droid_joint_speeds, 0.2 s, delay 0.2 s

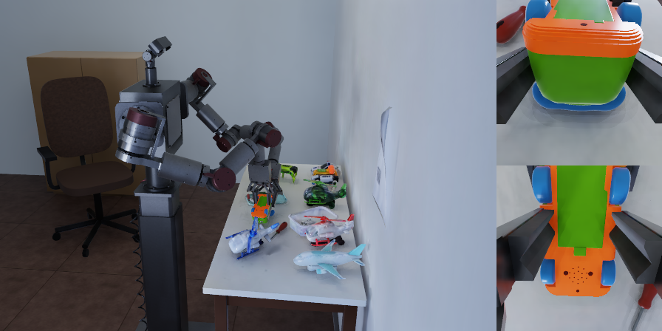R joints 161 -92 -112 -58 40 108 -33, 389 -34 88, 5 30 -95, 99 -16 0, 42. L joints 42 89 -59 -59 -74 67 61, 396 6 57, -10 -82 -56, -99 12 0, 61. Camera 515 -1774 879, -10 93 -34, 99 11 0

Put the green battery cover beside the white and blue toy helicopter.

[0.01, 0.01, 0.02, 0.01, 0.00, -0.01, -0.03, 0.51, 0.00, 0.00, 0.00, 0.00, 0.00, 0.00, 0.00, 0.52]
